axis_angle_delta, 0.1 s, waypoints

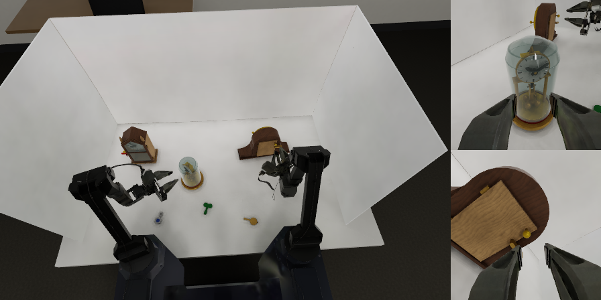R 414 -291 131, 100 0 -6, 5 -52 85, 25. L 314 193 132, 54 -80 -26, -83 -55 -2, 39. Camera -163 -31 1092, 53 -1 -85, -6 -100 -2

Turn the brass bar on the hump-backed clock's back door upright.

right position: -0.8 1.2 -0.2; rotation: -0.98 0.18 0.00 14.1; gripper: 2.5
left position: 0.0 -0.1 0.1; rotation: -0.33 -0.14 0.93 0.6; gripper: 3.9
